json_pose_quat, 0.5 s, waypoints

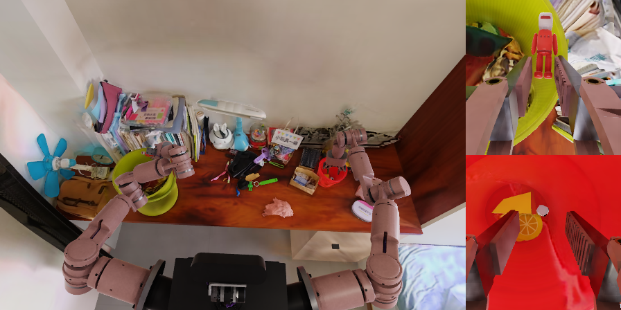R 576 -492 92, 8 -22 -97, -22 -95 20, 42. L 507 360 303, 40 52 -76, 91 -12 40, 20. Camera -101 -16 1301, 53 3 -85, 5 -100 0
{"right": {"position": [0.576, -0.492, 0.092], "rotation": [0.107, 0.987, -0.107, 0.053], "gripper": 0.042}, "left": {"position": [0.507, 0.360, 0.303], "rotation": [0.046, -0.663, -0.662, -0.346], "gripper": 0.020}}

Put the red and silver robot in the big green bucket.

{"right": {"gripper": 0.043}, "left": {"position": [0.462, 0.415, 0.210], "rotation": [0.191, -0.663, -0.711, -0.138], "gripper": 0.016}}
